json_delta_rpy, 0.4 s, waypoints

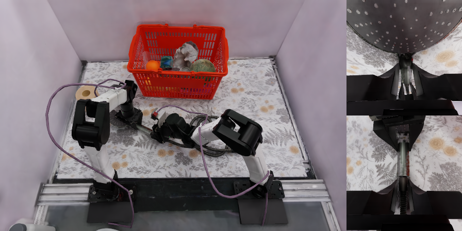R 267 136 23, 37 81 -45, 85 -49 -18, 23. L 318 226 22, 1 8 -100, 86 -52 -3, 31. Camera -185 28 947, 51 1 -86, -1 -100 -3

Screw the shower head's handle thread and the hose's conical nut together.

{"right": {"position": {"x": 1.9, "y": 1.9, "z": 3.9}, "rotation": {"roll": 0.5, "pitch": -0.3, "yaw": 0.0}, "grip": 0.43}, "left": {"position": {"x": -0.6, "y": 2.8, "z": -0.4}, "rotation": {"roll": 0.9, "pitch": 0.1, "yaw": 0.6}, "grip": 0.50}}
